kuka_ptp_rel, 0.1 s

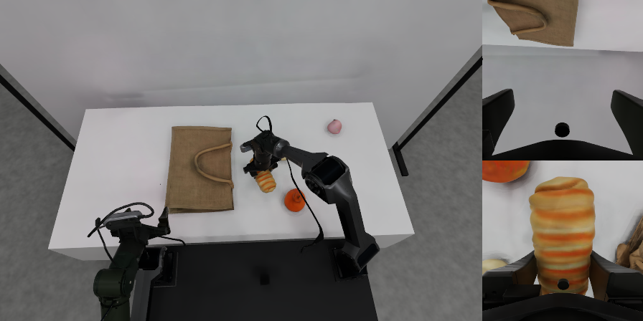R joints 32 129 -90 -1 59 18, 333 -43 94, -1 -2 -100, -37 93 -1, 56. L joints -3 -2 -28 -1 63 -1, 110 302 316, 86 -3 -50, 1 100 -5, 99. Camera -144 33 1092, 47 0 -88, -2 -100 -1

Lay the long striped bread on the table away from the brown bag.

R: PTP_REL {A1 -2.52, A2 -2.88, A3 5.55, A4 -0.02, A5 -2.93, A6 -7.72}
R: GRIP(14.7)
